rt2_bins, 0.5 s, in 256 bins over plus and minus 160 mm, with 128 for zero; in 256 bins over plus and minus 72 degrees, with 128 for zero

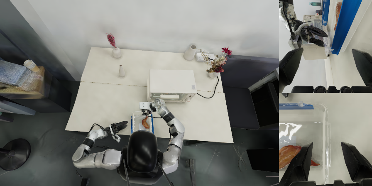R 307 7 56, -11 60 -80, 99 16 -1, 43. L 203 111 68, 48 -87 -14, -8 12 -99, 79. Camera 25 21 980, 42 2 -91, 9 -100 2

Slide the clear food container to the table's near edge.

0 128 129 127 128 128 128 122 128 128 128 128 128 128 6
